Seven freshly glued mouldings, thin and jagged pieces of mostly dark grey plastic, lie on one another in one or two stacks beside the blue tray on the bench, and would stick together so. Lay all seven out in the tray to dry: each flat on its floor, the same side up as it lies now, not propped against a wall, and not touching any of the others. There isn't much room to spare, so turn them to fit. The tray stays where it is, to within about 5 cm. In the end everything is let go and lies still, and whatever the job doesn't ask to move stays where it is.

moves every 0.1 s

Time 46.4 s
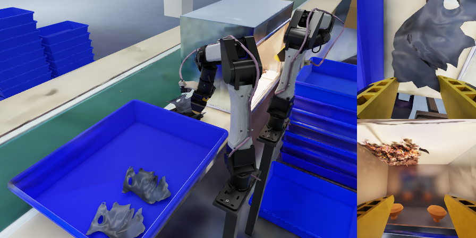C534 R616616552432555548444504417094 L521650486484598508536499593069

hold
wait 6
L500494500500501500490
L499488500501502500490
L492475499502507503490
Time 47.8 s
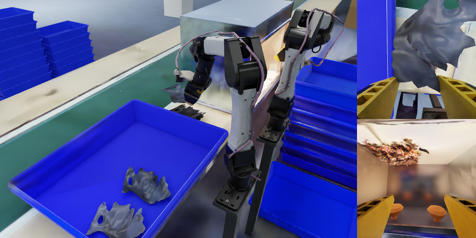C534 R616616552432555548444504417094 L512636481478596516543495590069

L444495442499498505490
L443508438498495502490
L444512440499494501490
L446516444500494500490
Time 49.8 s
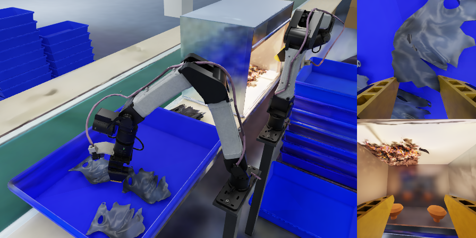C534 R616616552432555548444504417094 L447665409470595493492504600069

L500513505502503499490
L501513504502503499520
L501513504502502498520
L502512503502502498515
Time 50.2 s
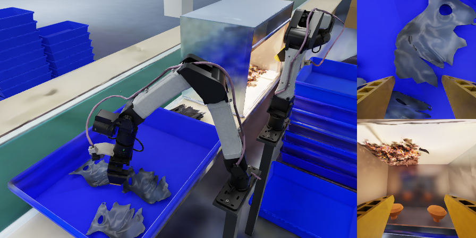C534 R616616552432555548444504417094 L447667410470595494494504600087

L502508503
L501503502
hold
hold
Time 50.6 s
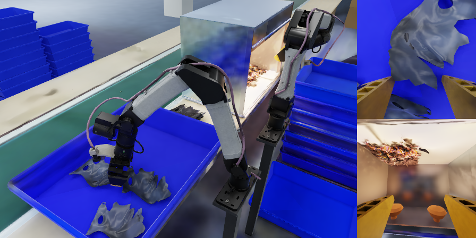C534 R616616552432555548444504417094 L447668410471596496495503600087

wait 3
L501494500
L502488500
L507475506500501499500
L511463513500503499500
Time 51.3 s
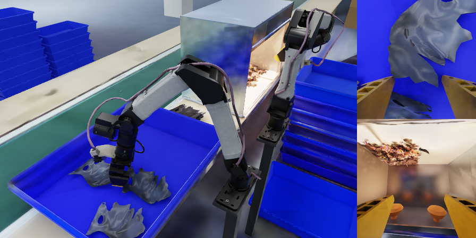C534 R616616552432555548444504417094 L449668410474596496495503600087

L518451530500507499500
L525445548500511499500
L533449560500514496500
L540456563500514493500
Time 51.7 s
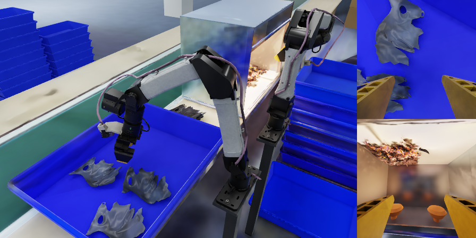C534 R616616552432555548444504417094 L455655427475597500511503599087

L543463562499513492500
L546465561499513491500
L546466561500513492500
L545468561500513492500
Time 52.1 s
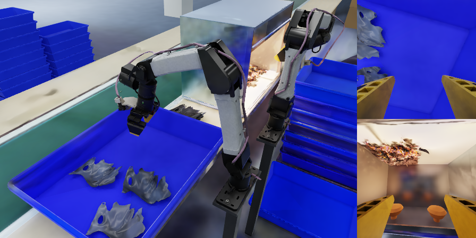C534 R616616552432555548444504417094 L467644450481598505531502595087

L545475561500514491500
L545481561499514489500
L546486562499514489500
L546487562499515489500
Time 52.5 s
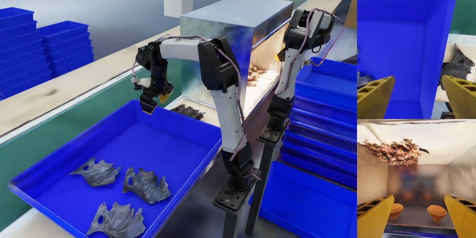C534 R616616552432555548444504417094 L479639473489599509550498587087

L546491562500515489500
L545494562501516489500
L542504557502516488500
L539512553503516487500
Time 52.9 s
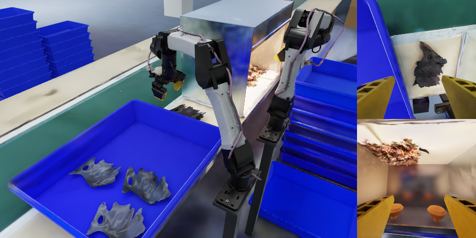C534 R616616552432555548444504417094 L491639496499599514565490575087

L530523539504513486500
L521530529506511486500
L513527515505507489500
L508521510505505493500
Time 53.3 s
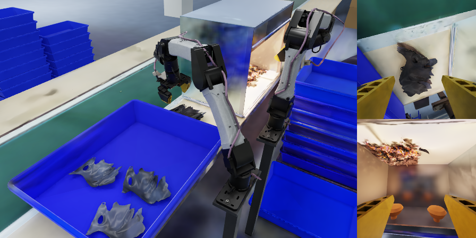C534 R616616552432555548444504417094 L498648505513598517571479567087

L504512505504503496500
L501506503503502498500
L500501502
hold
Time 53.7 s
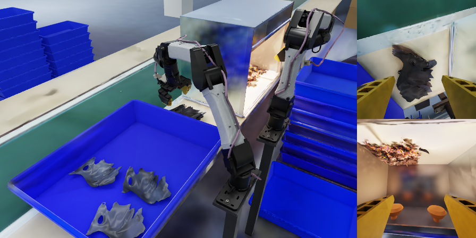C534 R616616552432555548444504417094 L498650506515597519572476565087

hold
L501499498
L501500498
L501500498
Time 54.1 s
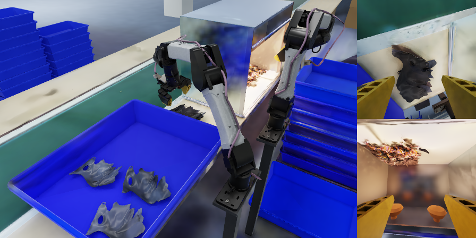C534 R616616552432555548444504417094 L498650506515597520572475565087

L501499498
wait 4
L500503500498500499500
L499508500497500498500
L498516502495500496500
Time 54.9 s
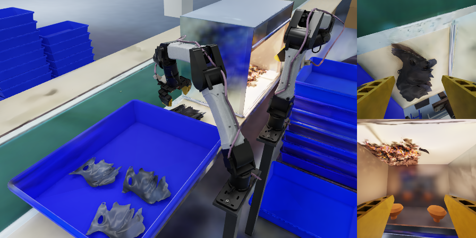C534 R616616552432555548444504417094 L498651506517597518571475565087

L497523504495500495500
L498527504495500496500
L501527504496500497500
L503523505
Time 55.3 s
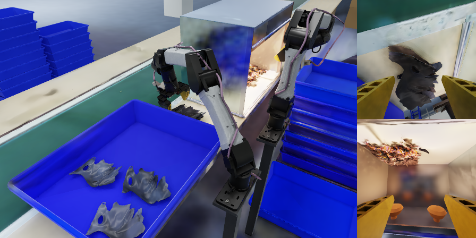C534 R616616552432555548444504417094 L498659506521597513570476567087

L503522507
L503521506
L503520506
L503515505
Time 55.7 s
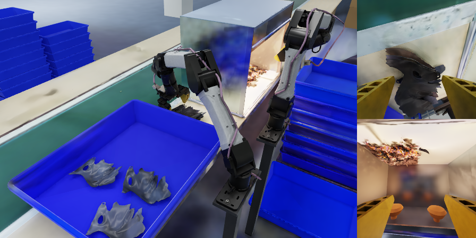C534 R616616552432555548444504417094 L498662507521597513570476567087

L503512505
L503509504
L504509504
L504509503
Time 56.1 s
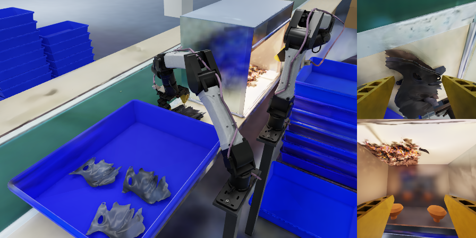C534 R616616552432555548444504417094 L497663507520597514570476567087

L504509503
L504508502
L503505502
L501501501
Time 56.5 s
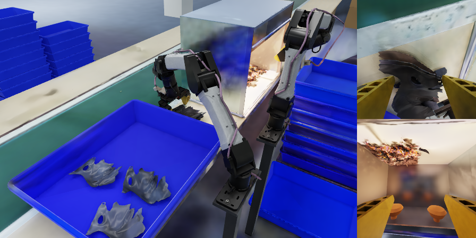C534 R616616552432555548444504417094 L498665508521597513571476567087

hold
hold
hold
L499499500500500500492
